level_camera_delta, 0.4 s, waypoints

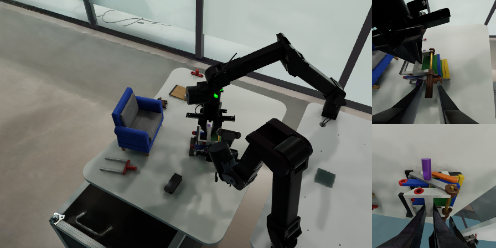R 80 935 781, -2 98 -18, 99 0 -11, 14. L 112 935 714, -4 50 87, 97 23 -9, 27. Camera 1024, 0 75 66, 100 0 0

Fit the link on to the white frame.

R500500500500500500486 L493486476500499499501
